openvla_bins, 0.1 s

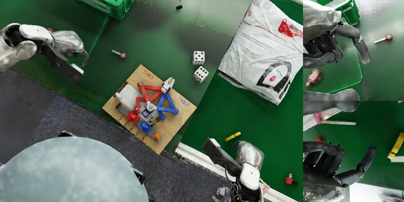R 279 189 1128, -11 26 96, 52 -81 28, 52, tips 95 90 104, 40 159 136, 15 103 70, -4 109 76, -20 104 68. L -248 -114 1063, 2 55 83, -80 51 -32, 38, tips 96 -103 97, 41 -149 134, 15 -102 70, -3 -112 70, -17 -107 70. Camera 1157, 0 -27 -96

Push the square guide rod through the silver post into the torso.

138 136 128 124 137 131 162 128 128 128 128 128 128 128 128 128 128 128 128 128 128 128 128 128 128 128 128 128 124 128 128 128 128 128 128 128 128 128 128 128 128 128 128 128
